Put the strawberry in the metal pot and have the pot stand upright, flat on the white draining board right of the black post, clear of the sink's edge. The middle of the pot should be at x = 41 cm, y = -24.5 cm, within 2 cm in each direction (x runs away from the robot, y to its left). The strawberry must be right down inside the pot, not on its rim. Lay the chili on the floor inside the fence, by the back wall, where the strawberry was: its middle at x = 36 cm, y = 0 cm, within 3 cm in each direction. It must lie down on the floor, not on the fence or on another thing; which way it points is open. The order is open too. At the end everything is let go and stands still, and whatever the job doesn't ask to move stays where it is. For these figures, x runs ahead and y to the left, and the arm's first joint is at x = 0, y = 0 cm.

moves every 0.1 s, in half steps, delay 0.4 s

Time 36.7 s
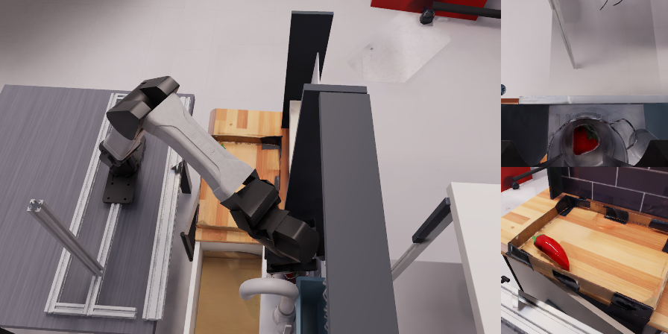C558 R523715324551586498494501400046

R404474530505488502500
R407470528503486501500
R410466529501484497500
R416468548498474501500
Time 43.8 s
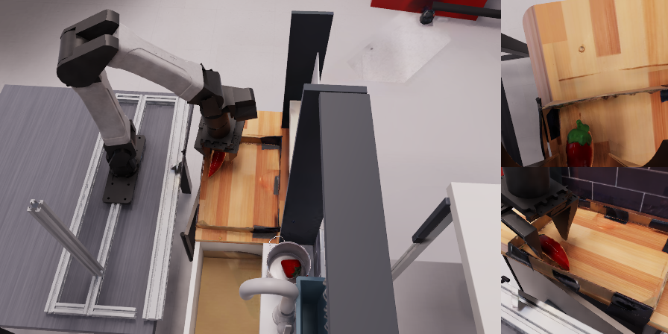C558 R483730398506598520598498479056

hold
hold
R500500500500498500460
R500500500500498500460
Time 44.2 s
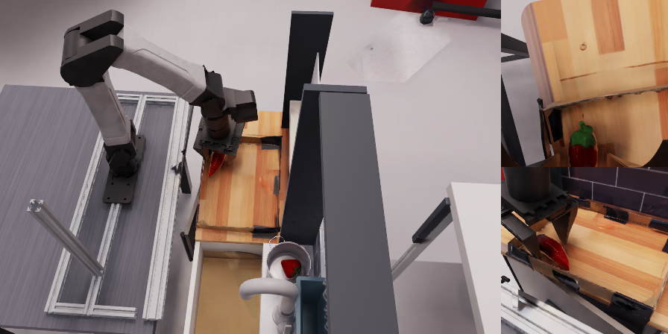C558 R482731398504598520597500477056

R500500500500498500460
R500500500500498500475
R500500500500498500476
R500500500500498500476
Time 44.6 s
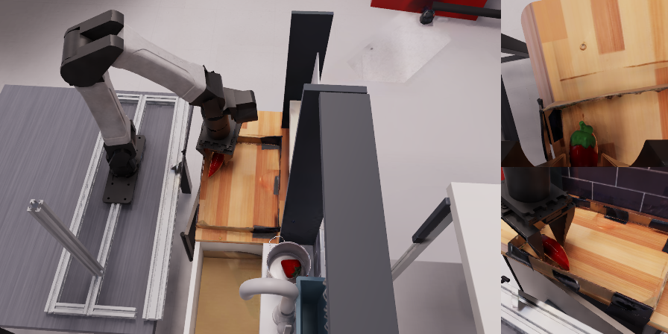C558 R482731398504598520597500477034

R500500500500500500476
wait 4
R506470499
R513442499
R549420486499492494490
R585408474499488483490
R598430463499484478490
R589462458497482484490
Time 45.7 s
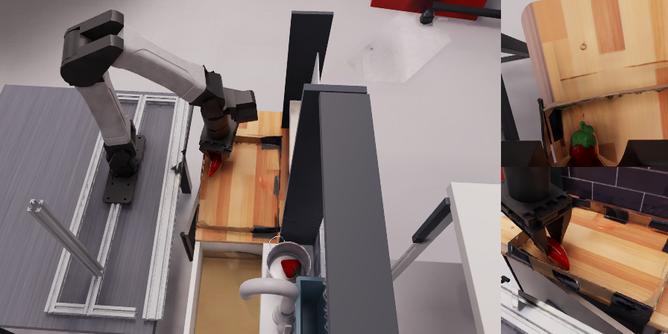C558 R482731397503598519597501477024

R576488460495478489490
R553492473497482493490
R565492474498482486490
R576494473498484481490
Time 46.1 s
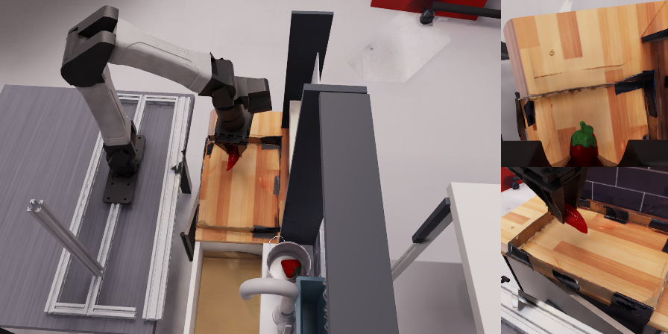C558 R494720395512597520598492480024

R586496471497484479490
R579506476499488478490
R566510485500490480490
R553510491499494485490
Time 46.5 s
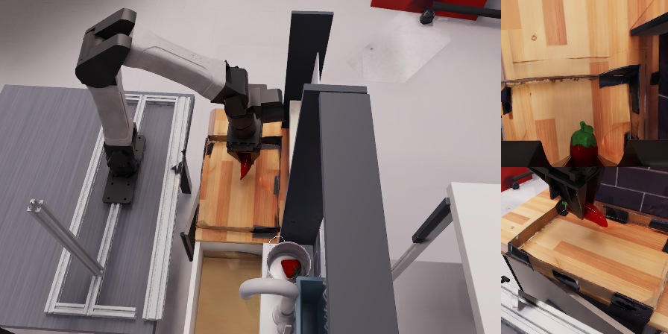C558 R502721390512597519599490489024

R543512493500496487490
R535512495501498488490
R529512495502498490490
R520510495501498493490
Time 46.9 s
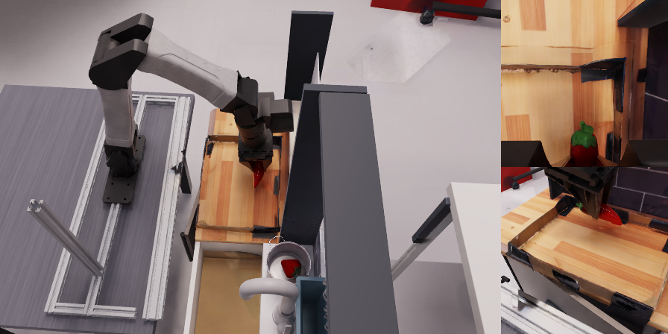C558 R509724387516597519599485494024

R514514496
R509516496
R509520496
R507520497
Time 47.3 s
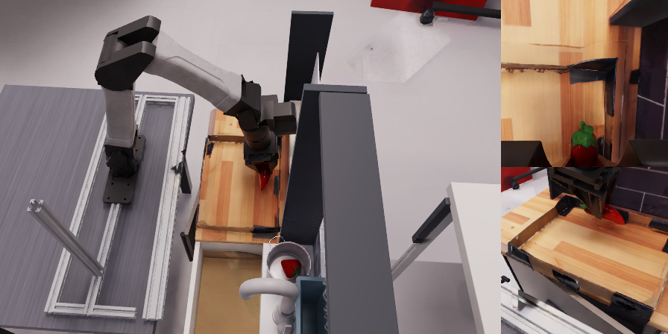C558 R513727387519596519598481495024

R507514497
R506508495
R507504497
R506504495
